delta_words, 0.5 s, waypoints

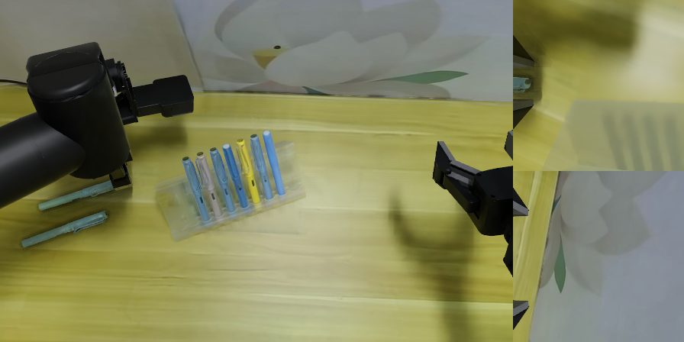R 263 622 199, -11 58 81, 99 -2 15, 79. L -210 805 215, -2 96 -27, 32 -25 -91, 33. Camera 839, 0 97 26, 100 0 0

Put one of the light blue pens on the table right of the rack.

R left 93 down 26 away 31 tipnear 6 ccw 27 tipleft 14 close 47 L left 19 up 86 away 4 tipaway 0 open 1
